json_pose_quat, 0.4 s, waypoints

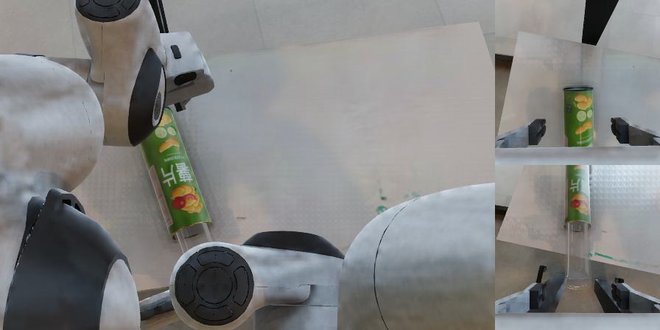R 277 77 125, 14 3 -99, 15 -99 -1, 78. L 558 125 122, -1 0 -100, 16 -99 0, 78. Camera 148 58 937, 34 -7 -94, -20 -98 0
{"right": {"position": [0.277, 0.077, 0.125], "rotation": [0.008, -0.995, -0.075, -0.070], "gripper": 0.078}, "left": {"position": [0.558, 0.125, 0.122], "rotation": [0.002, 0.997, 0.079, -0.003], "gripper": 0.078}}

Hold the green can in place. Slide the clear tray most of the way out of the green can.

{"done": true}
